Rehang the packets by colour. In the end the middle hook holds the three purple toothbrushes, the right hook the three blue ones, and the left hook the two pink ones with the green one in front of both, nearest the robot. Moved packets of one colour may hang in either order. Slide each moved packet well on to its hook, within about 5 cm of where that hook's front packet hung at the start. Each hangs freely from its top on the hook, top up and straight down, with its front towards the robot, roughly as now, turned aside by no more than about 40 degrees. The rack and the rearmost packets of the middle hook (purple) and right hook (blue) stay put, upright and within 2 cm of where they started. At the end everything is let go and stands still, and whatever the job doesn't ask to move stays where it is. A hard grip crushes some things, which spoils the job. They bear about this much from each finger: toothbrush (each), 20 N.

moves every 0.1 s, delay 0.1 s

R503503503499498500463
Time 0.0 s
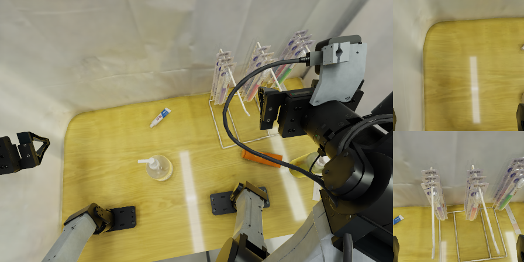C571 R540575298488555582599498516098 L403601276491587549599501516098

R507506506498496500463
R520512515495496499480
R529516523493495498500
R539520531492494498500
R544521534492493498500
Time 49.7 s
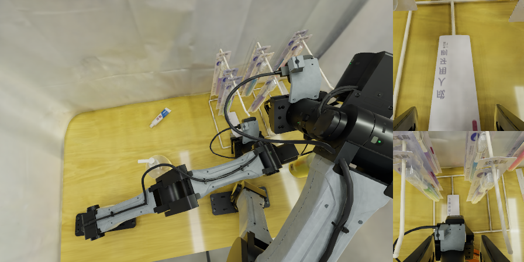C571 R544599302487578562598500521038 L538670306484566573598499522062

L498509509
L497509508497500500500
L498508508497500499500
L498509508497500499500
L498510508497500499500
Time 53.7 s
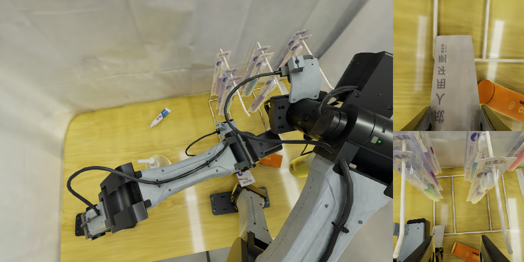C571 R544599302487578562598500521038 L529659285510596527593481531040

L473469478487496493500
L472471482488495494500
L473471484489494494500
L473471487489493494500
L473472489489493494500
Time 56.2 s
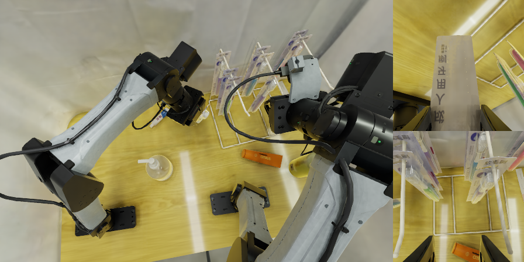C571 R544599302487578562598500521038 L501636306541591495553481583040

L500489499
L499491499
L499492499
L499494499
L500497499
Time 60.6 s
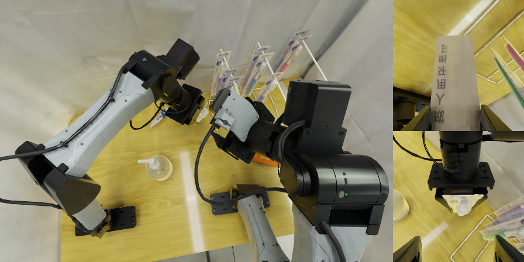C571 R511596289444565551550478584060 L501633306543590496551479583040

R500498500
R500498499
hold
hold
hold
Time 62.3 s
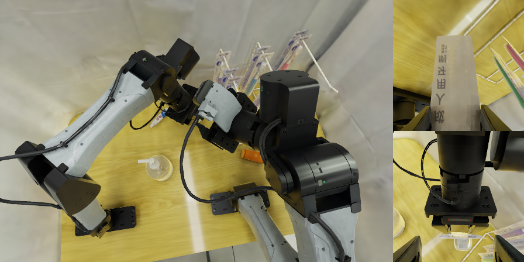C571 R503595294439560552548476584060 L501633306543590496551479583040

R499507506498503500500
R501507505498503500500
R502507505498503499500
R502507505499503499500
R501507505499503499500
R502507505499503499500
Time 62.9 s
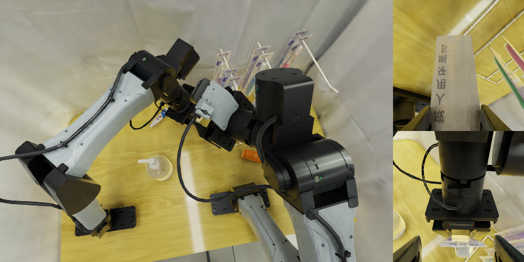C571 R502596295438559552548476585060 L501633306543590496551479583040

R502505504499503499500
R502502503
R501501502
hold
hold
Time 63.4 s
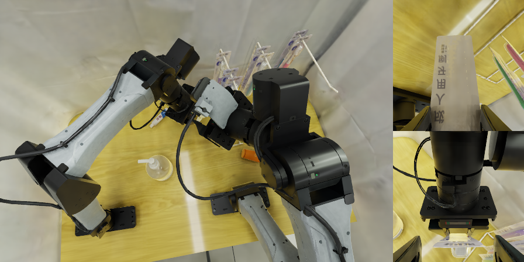C571 R502597296440560553550476583060 L501633306543590496551479583040

hold
hold
R500500500500499500495
R500500500500500500495
R499500500500500500494
R499500499500499500494
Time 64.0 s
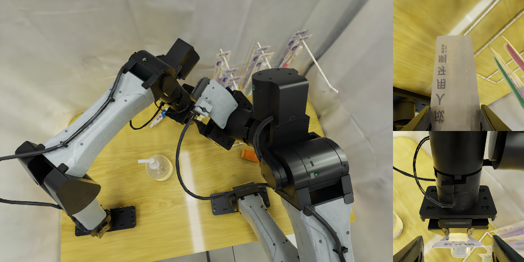C571 R502597296441561553550476583056 L501633306543590496551479583040

R500500500500500500494
R500500500500500500494
R500500500500500500494
R500500500500500500494
R500500500500500500494
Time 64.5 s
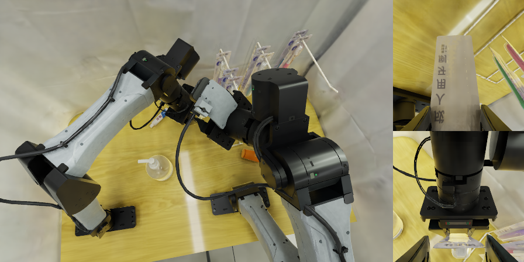C571 R502597296440561553550476583045 L501633306543590496551479583040

R500500500500500500494
R500501499499499501494
R499500498499499501495
R498501498
R499501498
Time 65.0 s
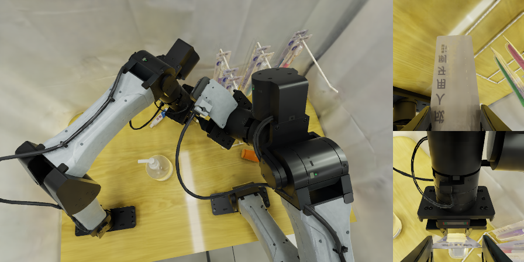C571 R502597297441560553550476583041 L500633306543590496551479583040

R499500498499499501507
R499501498
R499501498
R499501498
R499500498
R499501498
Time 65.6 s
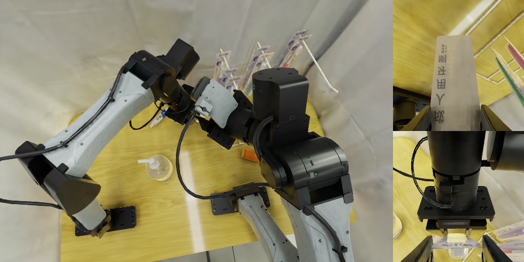C571 R502597297440560553550476583041 L500633306543590496551479583040

R499501498
R499501498
R499501498
R499500498
R499500498
R499500498
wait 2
L501500501501500500522
L501500501501500500522
L500500500500500500512
R502500502
R502499502
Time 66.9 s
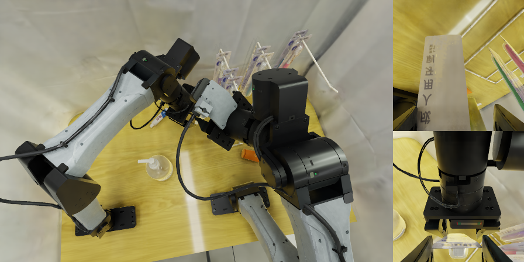C571 R502597296439560551549478584041 L501633307544590497551478583061

R501499502
R501500502 L497500497499501501500
R502499502 L494498495498501502500
R502499502 L489491493497501503500
R502499502 L484483491496501503500
R501499502 L480476492496501503500
R501499502 L477473493496501503500
R501499502 L480476496497500502500
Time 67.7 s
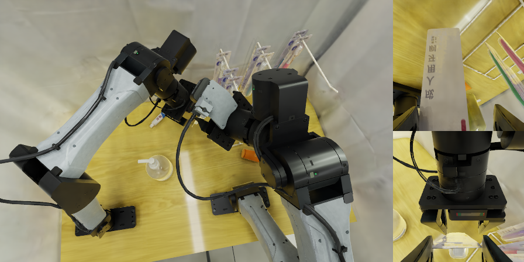C571 R502597296439561551550479584041 L499626307544590498551477583061

R501499502 L485481498498500501500
R501499502 L489493495496500502500
R501499502 L492501494495500502500
R501499502 L493505493494501503500
R501499502 L494506493495501502500
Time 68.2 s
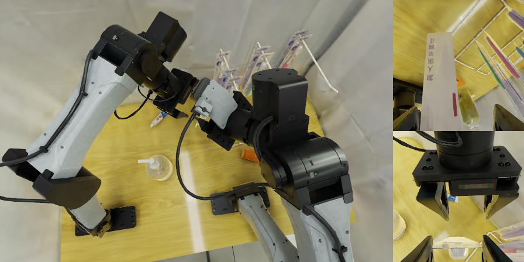C571 R502597296440561552550478584041 L496619308545589500550474583061

L494505494496501502500
L494504494496500501500
L495504494496500501500
L496503494497500501500
L498501495
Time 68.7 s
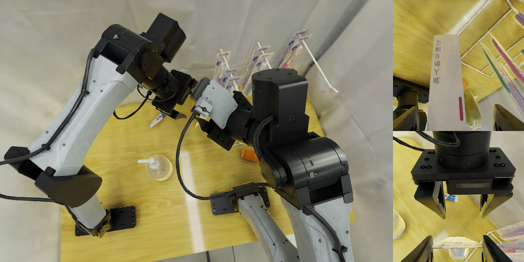C571 R502597296440561552550478584041 L494620308543590498551478583061

L500499497
L500497499
L501497499
L501497500
L501497500
L501497500
L501497500
L501497500
L501497500
L500497501
L500497501
L500497501
L500497500
L500497500
L500497501
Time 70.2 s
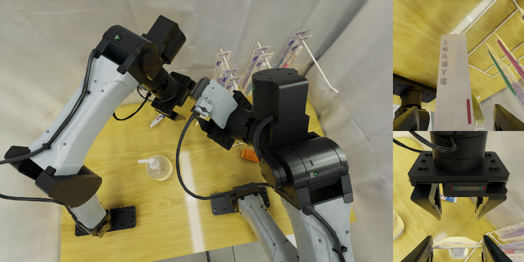C571 R502597296440560552550477584041 L494620307543590496551480584061

hold
hold
hold
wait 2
L492499501502502501500
L484498501505504502500
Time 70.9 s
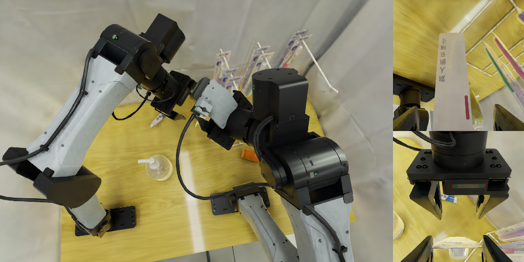C571 R502597296440560552550477584041 L494619307543590497551478583061

L472494504508507503500
L461491507511508504500
L448488510515510505500
L438488508516512507500
L431488505518514509500
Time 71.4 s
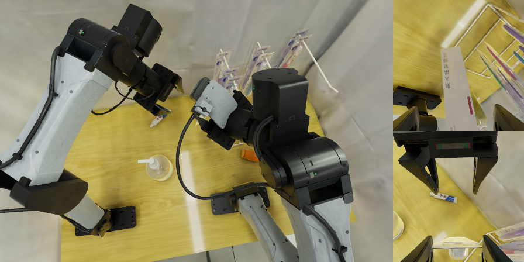C571 R502597296440560552550477584041 L482614310543590506556468576061

L429487502519515510500
L428490495519516512500
L429491492518517514500
L432492487517517516500
L434493485517517518500
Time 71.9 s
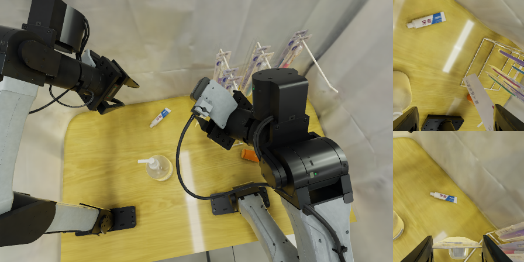C571 R502597296440560552550477584041 L454606310537590525568456559061

L437497479515517519500
L439498476513517520500
L443499472512517522500
L447500470510516523500
L451503467508516524500
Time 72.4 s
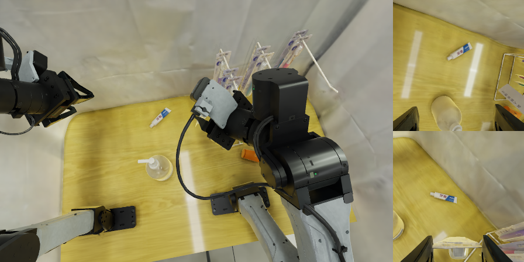C571 R502597296440560552550477584041 L429601301523589540583461539061

L453503466507516525500
L458506464504515525500
L461507464503514525500
L468508467500513522500
L472508470499511520500
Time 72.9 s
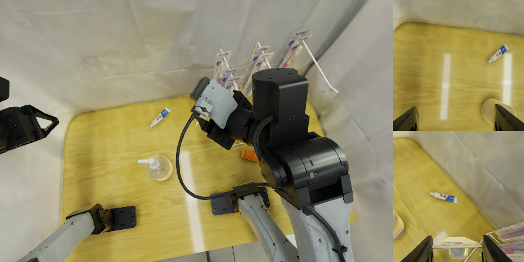C571 R502597296440560552550477584041 L411599286504587549595482525061

L479509476498510517500
L483510480497508514500
L488507489497506510500
L490505496498504506500
L492506501498503503500
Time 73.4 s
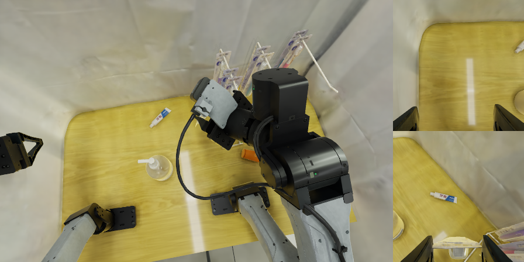C571 R502597296440560552550477584041 L405599276492586551599499517061

L493506503498501502500
L496506504
L496506504
L496506504
L496506504
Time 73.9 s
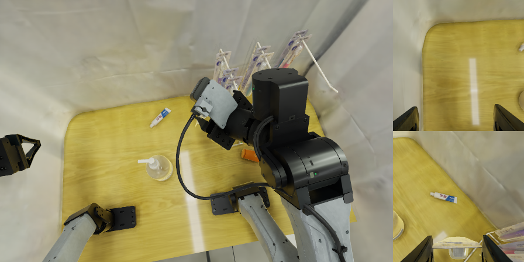C571 R502597296440560552550477584041 L404599276491586550599501516061

L496505504
L496503504
L497501503
L499500502
hold
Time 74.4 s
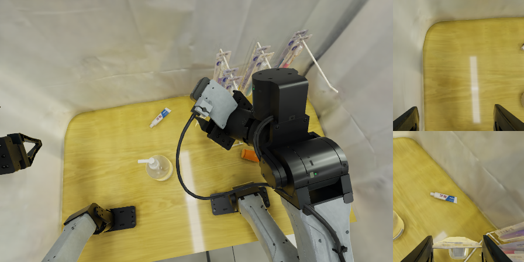C571 R502597296440560552550477584041 L403601276491587549599502516061

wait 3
R501491497500501502500
R503483495500502504500
R508469494501505507500
R510458493502508509500
R512452491502510511500
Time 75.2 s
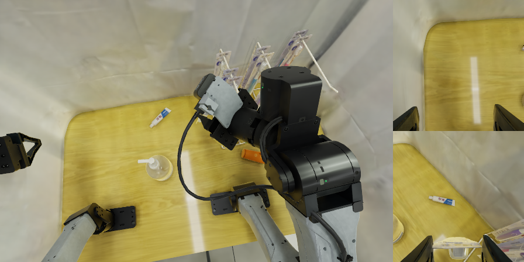C571 R504591296440557556553477581041 L403601277490586549599502516061

R513450489502510512500
R513453489502510512500
R511457488502509511500
R508462486502508510500
R508465485502507509500
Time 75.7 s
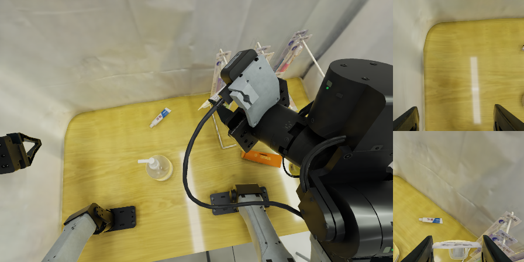C571 R509570292442542569567477571041 L403601277490586549599502516061

R507468485502507508500
R506470485502507508500
R506471487502508507500
R509471489503510507500
R511472492505511505500
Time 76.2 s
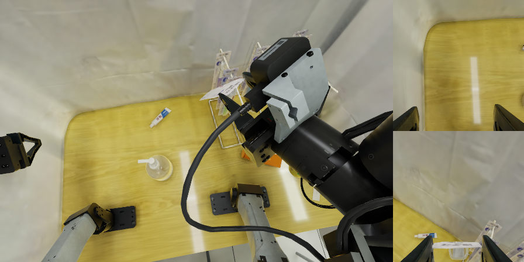C571 R512555286446530578575476561041 L403601277490586549599502516061

R512475494505512504500
R508481493504507502500
R506485493502505501500
R510488501502508499500
R516488509502512497500
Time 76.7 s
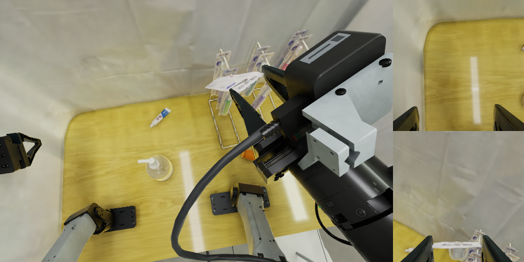C571 R514545281451520585580472553041 L403601277490586549599502516061

R521491518502514495500
R519493521502511492500
R522499524501510491500
R529501527500513490500
R540502529499517490500
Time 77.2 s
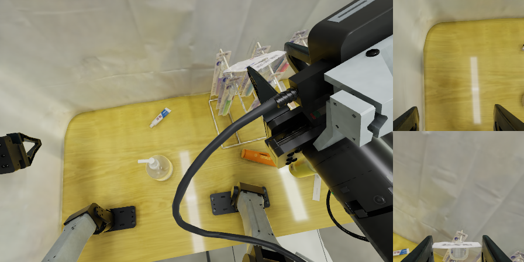C571 R520541286464519591584465541041 L403601277490586549599502516061

R545501530498517490500
R539504525497511491500
R529508521496505493500
R533505516497509492500
R536502515498510491500
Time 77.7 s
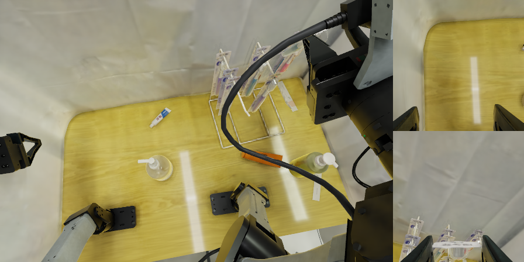C571 R538542297489525596588458521041 L403601277490586549599502516061

R546504516497512491500
R555508517495515491500
R556514516493514494500
R552517514492512496500
R545516509493510496500
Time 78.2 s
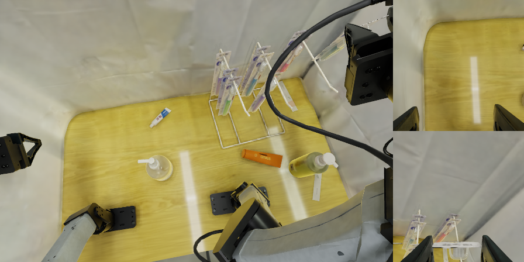C571 R555545303505531595588454510041 L403601277490587549599502516061

R537514505494509497500
R532514504495508498500
R528513502495507498500
R527514503495506499500
R529516504495506500500
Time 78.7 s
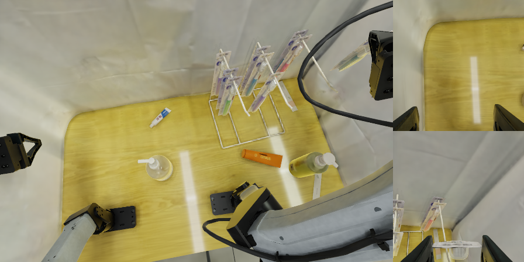C571 R568551306513538591589455506041 L403601277490587549599502516061

R531520505494506502500
R532522504493507502500
R531522504493506503500
R530523503493506503500
R529524503493506504500
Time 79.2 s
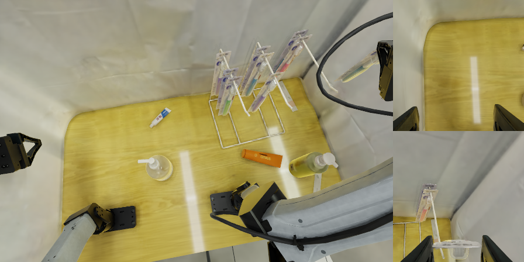C571 R578559307516545588592461504041 L403601277490587549599502516061

R528526502493506504500
R528526502493505504500
R527527502492505504500
R527528503492505505500
R526530503492505506500
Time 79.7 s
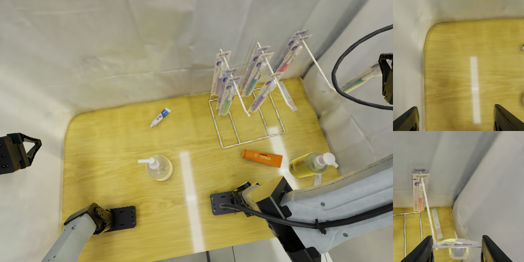C571 R587568308516553583595469502041 L403601277490587549599502516061

R526533502492505507500
R526535501491505507500
R526539501491505509500
R526541502490505510500
R526546501489505512500
